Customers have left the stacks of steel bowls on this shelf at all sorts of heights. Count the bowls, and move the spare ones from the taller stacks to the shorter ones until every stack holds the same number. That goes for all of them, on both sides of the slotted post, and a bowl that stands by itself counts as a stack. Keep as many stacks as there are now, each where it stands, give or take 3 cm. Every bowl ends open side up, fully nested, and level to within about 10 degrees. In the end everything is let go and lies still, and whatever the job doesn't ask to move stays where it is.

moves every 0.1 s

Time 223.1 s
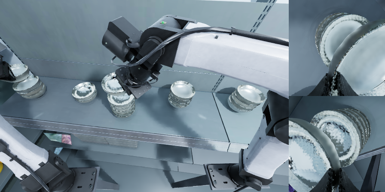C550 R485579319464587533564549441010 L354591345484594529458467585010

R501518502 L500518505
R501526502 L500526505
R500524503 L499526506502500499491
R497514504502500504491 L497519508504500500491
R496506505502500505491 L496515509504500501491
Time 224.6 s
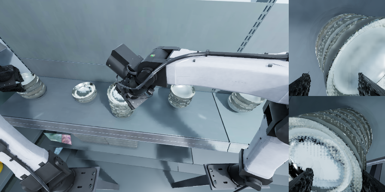C550 R483593321462586534563550441064 L354604346484594530458466584065

R525476489498502498525 L515475489500502499526
R535465485498503498506 L525463483500504499505
R546463487498506498500 L538460481501506499500
R553468489497508498500 L549462478501509499500
R555480492496510497500 L552471479500510499500
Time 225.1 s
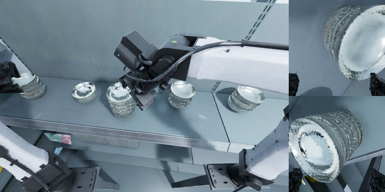C550 R490584318461586534562552441079 L358597342484593532459464584080

R557489496495512495500 L556480483499512498500
R557492497495513496500 L556484484499512498500
R555491496496513496500 L553485483499512498500
R556489496497513497500 L553483482499512499500
R556488496497514497500 L553482482500512500500
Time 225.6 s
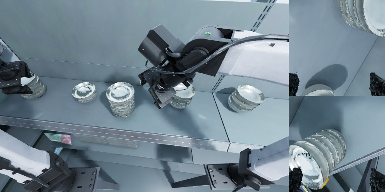C550 R507581318467587536555548432079 L378592338488594533470465589080

R555489496497514497500 L552484482499511499500
R556490497497514497500 L552485481499511499500
R557491496496514496500 L551486480499511499500
R556492495496513496500 L551488478498510499500
R557492494496513496500 L551487478498510499500
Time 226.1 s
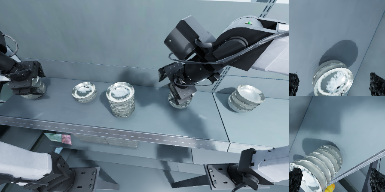C550 R523577320472588539546548425079 L395589334492593536483463591080

R557494492496513496500 L550487477498509499500
R555494491496512496500 L548489476498508499500
R554494490495512496500 L548490475497508499500
R554494490495512497500 L548490474497508499500
R553496489494511497500 L545491474496507500500
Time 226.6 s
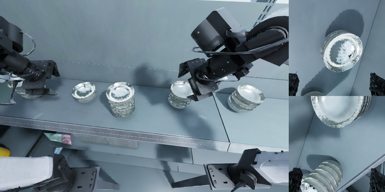C550 R540574322479588542534547418079 L414585331499592538496462592080

R552496487494510497500 L543492473496506500500
R551496486494509496500 L542492472496506501500
R549497485494508496500 L540493472496505501500
R549497484494507497500 L539493472496505501500
R549497483493507497500 L538493472496505502500
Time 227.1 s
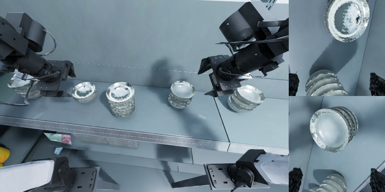C550 R555572324485589543523545414079 L431582327504592538506462592080

R546497482493506497500 L536494472496505502500
R545497482493506497500 L536494471496504502500
R544495482494506498500 L535493471497504503500
R542493482495506499500 L532493473497503503500
R541490482495506499500 L531491474498503503500
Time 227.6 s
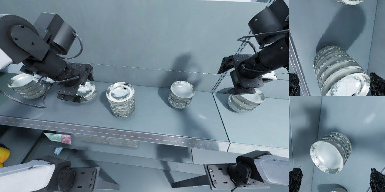C550 R574571325492591541510541410079 L451581321509593535519464591080

R539489483496505499500 L530489476499503503500
R537487484496505500500 L529486478500503503500
R538488484496505500500 L529486481501503502500
R539488485496506500500 L528489484500503503500
R533490485495505500500 L523494487499502503500
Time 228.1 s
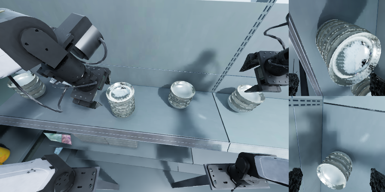C550 R590568324498591541500541409079 L466579315513593535527463589080

R532492486494504500500 L515506494499500504500
R529493487494504501500 L507513499500499504500
R528493487495504501500 L504517502500499503500
R518493487496502501500 L503516503501499503500
R512494487496501501500 L503515505
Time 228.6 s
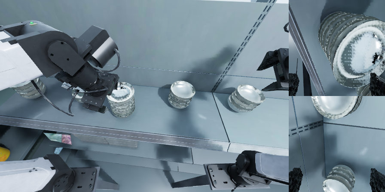C550 R605566324504592538492539408079 L472585314512594531529467590080

R509494488496501502500 L502513506
R508495488496502502500 L501513506
R506495488496502502500 L500512506
R504495488497501502500 L500510506
R504494488497501502500 L499509505
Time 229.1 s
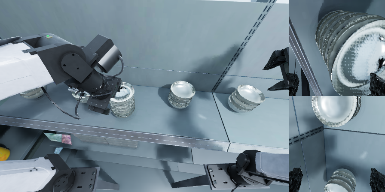C550 R610565324505593537489538408079 L473590315512594532529466589080

R504495488497501502500 L499508505
R503495489497501502500 L498508504
R501496489497501502500 L497507504
R499496489497501502500 L497505502
R497496488497501502500 L497503501
